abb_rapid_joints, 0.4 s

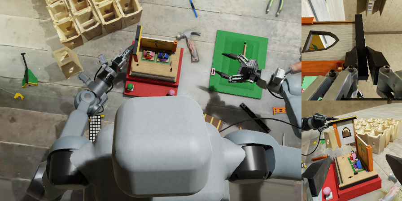R joints -75 32 11 75 54 28 -64, 369 -271 297, 43 88 -19, 89 -45 -9, 80. L joints 77 -64 -12 -86 -99 21 29, 452 77 284, 76 -65 1, -1 0 100, 14. Camera 13 18 1544, 17 -1 -99, -3 -100 0
T_ROB_R: MoveAbsJ [-74.9,32.0,10.8,74.6,54.2,27.8,-63.7], vmax, fine, tool0;
T_ROB_R: g_MoveTo 79.8;
T_ROB_L: MoveAbsJ [77.1,-64.3,-12.1,-86.0,-98.7,21.3,28.9], vmax, fine, tool0;
T_ROB_L: g_MoveTo 13.8;

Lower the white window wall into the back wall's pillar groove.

T_ROB_R: g_MoveTo 80.2;
T_ROB_L: MoveAbsJ [76.1,-65.0,-11.4,-83.0,-97.6,21.2,30.9], vmax, fine, tool0;
T_ROB_L: g_MoveTo 0.0;
